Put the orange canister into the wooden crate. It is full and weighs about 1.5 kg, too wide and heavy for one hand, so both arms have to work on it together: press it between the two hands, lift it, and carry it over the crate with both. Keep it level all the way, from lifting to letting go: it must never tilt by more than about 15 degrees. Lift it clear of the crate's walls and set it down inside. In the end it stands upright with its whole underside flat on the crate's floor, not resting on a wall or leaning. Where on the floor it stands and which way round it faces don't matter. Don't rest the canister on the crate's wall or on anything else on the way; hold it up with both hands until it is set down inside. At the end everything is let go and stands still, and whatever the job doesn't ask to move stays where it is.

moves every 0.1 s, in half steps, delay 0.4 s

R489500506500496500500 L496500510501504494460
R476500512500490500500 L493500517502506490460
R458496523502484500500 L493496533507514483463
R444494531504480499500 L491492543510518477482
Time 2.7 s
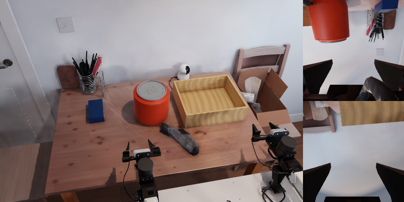C544 R634739453484504599402492484088 L485738427481503598402495481088

R435488536510476502500 L490484549513520472493
R433484538512476502500 L492480551515522470500
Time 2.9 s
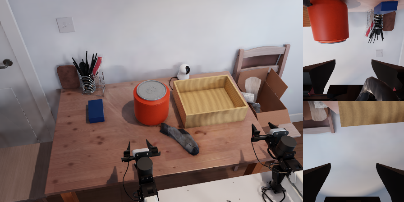C544 R633739454482505598402492482088 L484739428481504598402497481066

R449480526512480502500 L496476540513518480500
R449474528512480502500 L493468541515518480500
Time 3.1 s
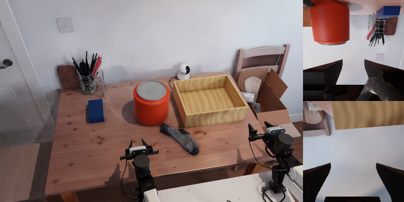C544 R629740456476507597403492477088 L483741431484507598401504484042

R439476537508478501500 L488476549510518475500
R446470534510480502500 L491480541508516479500
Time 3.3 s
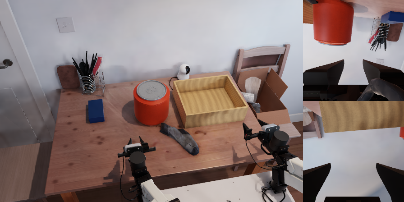C544 R622742459468508595405492469088 L481742436490508599402515489039

R445464538513480504500 L491480543505516481500
R436472542510478502500 L488486549504518476500
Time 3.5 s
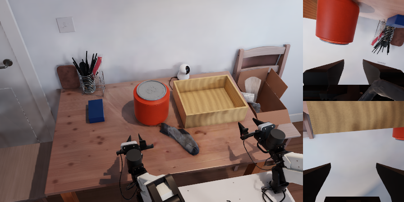C544 R618742461462507592408492463088 L480742439496506600403523494039

R445472538510480502500 L489492541502516478500
R446474536510480502500 L491492541502516478500
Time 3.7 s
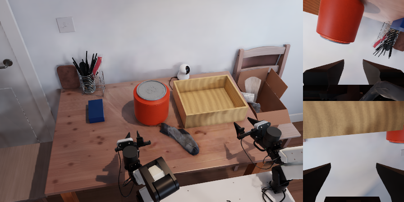C544 R612743463456508589410492456088 L479741444501505600405531499039

R437480540508476501500 L490492549500518474500
R446480536508480503500 L492494539500516478500
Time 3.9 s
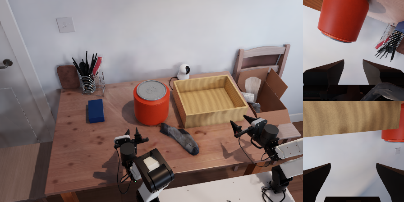C544 R607743466450507586413493451088 L478740448506504600408538504039

R443480537508480503500 L492494539498516477500
R436482542508478501500 L488496547496518475500
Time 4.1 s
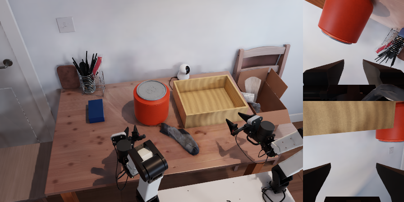C544 R602742469444507583417493445088 L476740452510504599411545508039

R446484536506480501500 L489498541495516479500
R446486536506478501500 L491502541494516477500
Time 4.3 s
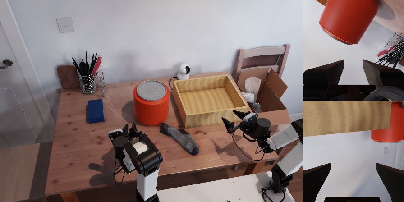C544 R597742472439506579421493439088 L475740456516503599416553511039

R436488542506476501500 L490504547492518472500
R446490536506480501500 L491504541494516477500
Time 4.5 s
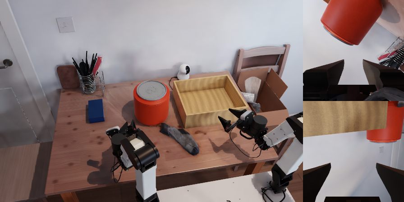C544 R592742475434506575425493434088 L474740460520503598420559515039

R444492533504480501500 L494504539492516476500
R437490540504476501500 L490502547490518474500
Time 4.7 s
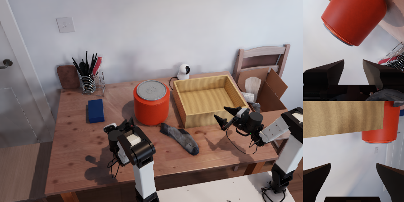C544 R587741478429505570430494429088 L473740464525502597426565518039

R446492536504480501500 L491506541491516478500
R446496534504480501500 L494508539489516478500
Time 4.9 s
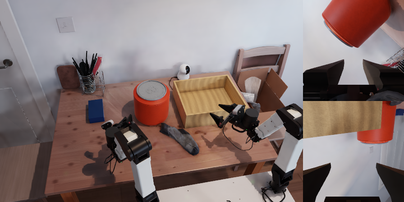C544 R582742481424504565435494424088 L472740468530502595432571520039

R437496540504476501500 L494506548488518474500
R447496536504480501500 L496506540489516478500
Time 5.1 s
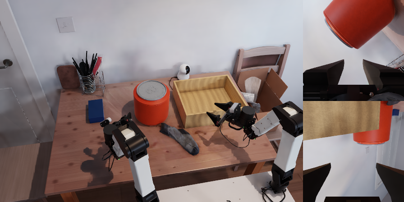C544 R577741484420504560440494420088 L471740472535502594439576521039

R446498534502480500500 L497508542487518478500
R439496541504476501500 L496508548486520475500
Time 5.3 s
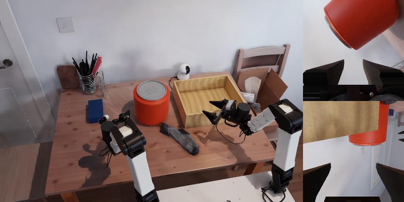C544 R572742487416504554446494416088 L470740476539502592445581522039

R446496534504480501500 L497510540487516480500
R448500534502480498500 L497512540485516479500
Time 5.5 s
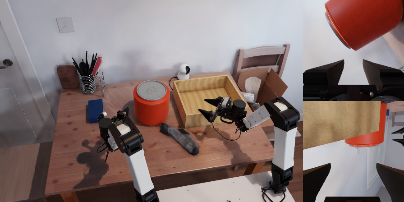C544 R566742490412503548452495413088 L469740480544501590453586522039

R439500541502476500500 L496510548483518477500
R448502534502480500500 L499512540485516479500
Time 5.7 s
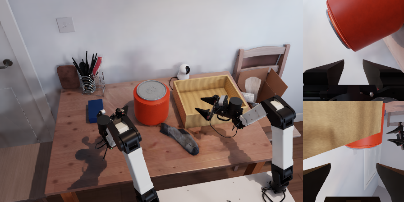C544 R561742493409503542458495410088 L468741484548501588460589521039

R448506534502478500500 L501514541483518479500
R441500539504476501500 L500512547483518479500
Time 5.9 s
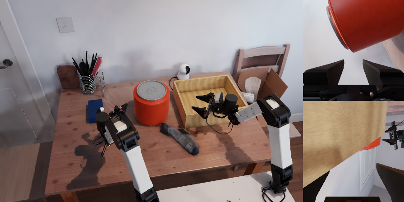C544 R556742496407502536464495407088 L467741488552501585467593519039

R450502532502480500500 L501514541483516481500
R457506525500482498500 L505516533485514483500
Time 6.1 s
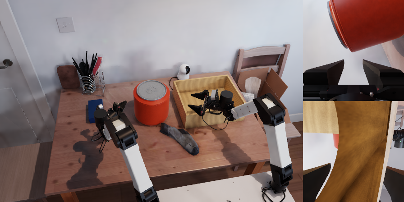C544 R551742499405502530470496405088 L467742492557501582475595516039

R461502526502484500500 L503514531486514486500
R466502525502486500500 L503512529488512486500
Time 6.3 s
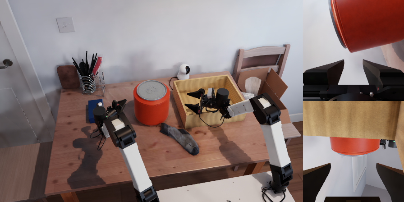C544 R546743502403502523477496403088 L466742496561501579481597513039

R470504519500490500500 L504512523490510488500
R477504517500492500500 L505512519491508492500
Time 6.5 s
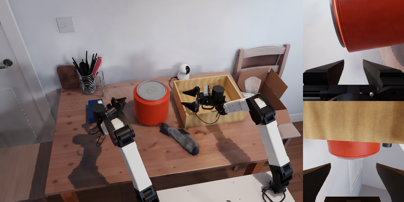C544 R542743505401502517483496401088 L466743500564501577488599509039

R481502515502492500500 L504510515493506495500
R483502515502492500500 L504512513495506495500
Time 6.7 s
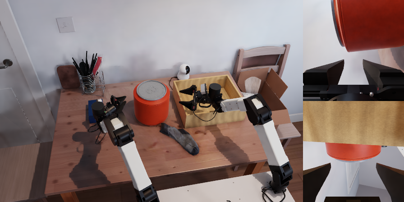C544 R538743507401501512488497401088 L466743502567501574492600506039

R484502514502494500500 L504512513495506495500
R484502512500494500500 L504512513495506495500
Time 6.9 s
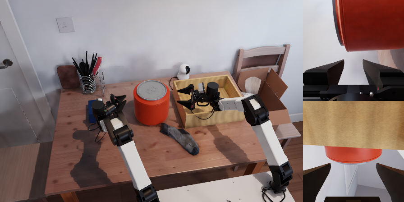C544 R536744508400501509491497400088 L466744504569501573496600503039

R484502512 L504510513495506495500
R488502510502496500500 L502510511497506495500
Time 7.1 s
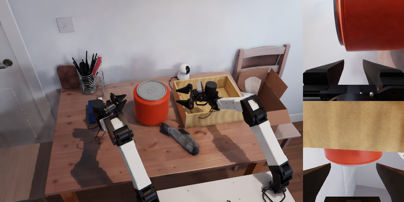C544 R535744509400501507493497400088 L466744506570501572498600501039

R495502507 L503510507
R497500506 L504510503
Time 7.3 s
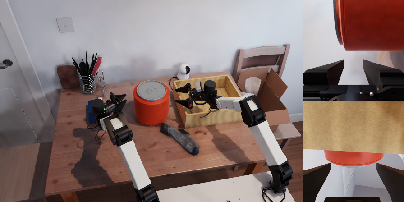C544 R533744510400501505495497400088 L466744507571501571499600500039

R497498506 L504508503
R497500506 L504508503
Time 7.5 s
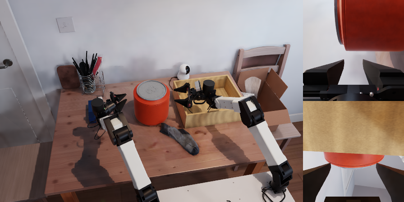C544 R532744511400501503496497400088 L466744507571501570501600498039

R497500506 L502506502
R499500504
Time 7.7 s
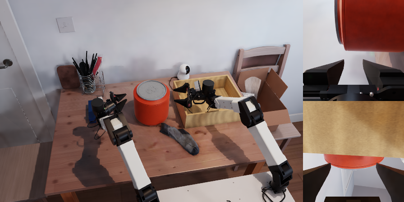C544 R532745511400501503497497400088 L466744508572500569502600497039

hold
hold
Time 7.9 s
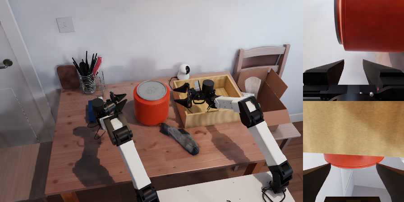C544 R532744511400501503497497400088 L467745508572500569502600497039

hold
hold
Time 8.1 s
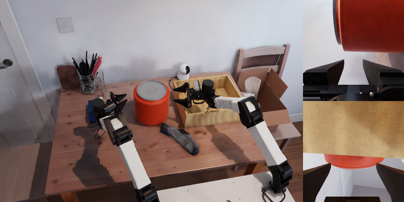C544 R531744511400501503497497400088 L467745508573500569502600497039

hold
R486502500 L514504498
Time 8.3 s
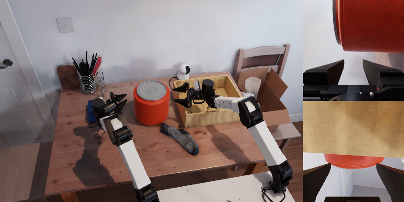C544 R531744511400501503497497400088 L467745508573500569502600497039

R474502498 L529508497
R478504496 L527506498
R476502498498498500500 L522494502
R477500502 L518494503
